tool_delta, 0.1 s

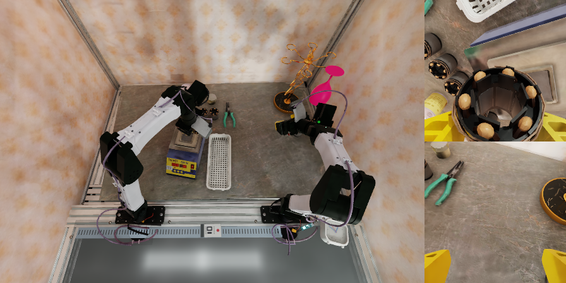R 327 684 488, -35 60 72, 89 -1 45, 77. L -86 670 450, 2 97 26, -52 23 -82, 49. Camera 852, 0 87 49, 100 0 0

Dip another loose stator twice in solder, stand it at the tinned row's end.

R466543507481494513501 L481513494499478514458
